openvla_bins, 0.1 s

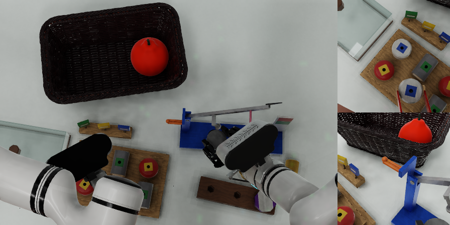R 96 52 970, -39 -30 87, 81 -57 17, 40. L -91 159 879, -8 14 99, 87 -47 14, 43. Camera 1025, 0 -29 -96

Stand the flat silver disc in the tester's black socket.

128 127 129 128 128 128 0 128 128 128 128 128 128 141
